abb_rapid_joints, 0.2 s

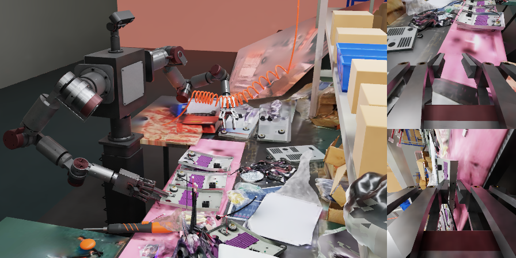R joints 50 -95 -75 -101 110 22 -18, 326 -348 33, 87 30 -39, -38 -12 -92, 14. L joints 80 58 -101 -98 -77 78 51, 401 368 95, 31 -73 -60, -92 -39 0, 37. Camera 937 -1679 855, -32 88 -34, 94 34 0
T_ROB_R: MoveAbsJ [50.0,-94.6,-74.6,-101.0,110.4,21.8,-18.3], vmax, fine, tool0;
T_ROB_R: g_MoveTo 14.2;
T_ROB_L: MoveAbsJ [80.0,58.0,-100.5,-97.9,-77.5,77.7,50.7], vmax, fine, tool0;
T_ROB_L: g_MoveTo 36.5;

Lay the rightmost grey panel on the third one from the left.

T_ROB_R: MoveAbsJ [49.8,-96.1,-73.6,-100.5,113.1,23.8,-22.4], vmax, fine, tool0;
T_ROB_R: g_MoveTo 0.0;
T_ROB_L: g_MoveTo 37.7;
